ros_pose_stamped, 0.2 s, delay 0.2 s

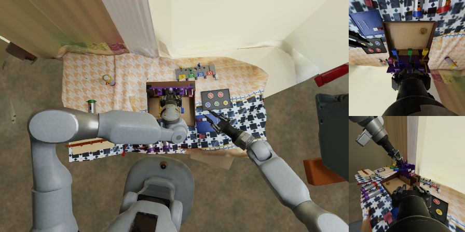R 506 -175 139, 49 80 -34, 85 -53 -1, 27. L 565 14 183, 60 13 -79, -21 98 0, 22. Camera 364 -40 1082, 10 2 -99, 18 -98 0
right_pose: {position: {x: 0.5059, y: -0.1746, z: 0.1385}, orientation: {x: -0.716, y: -0.397, z: -0.500, w: 0.281}}
right_gripper: {position: 0.0273}
left_pose: {position: {x: 0.5647, y: 0.0139, z: 0.1831}, orientation: {x: -0.102, y: 0.940, z: 0.035, w: 0.323}}
left_gripper: {position: 0.0221}

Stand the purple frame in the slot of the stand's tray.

right_gripper: {position: 0.0285}
left_pose: {position: {x: 0.5639, y: 0.0134, z: 0.1624}, orientation: {x: -0.100, y: 0.941, z: 0.035, w: 0.321}}
left_gripper: {position: 0.0000}
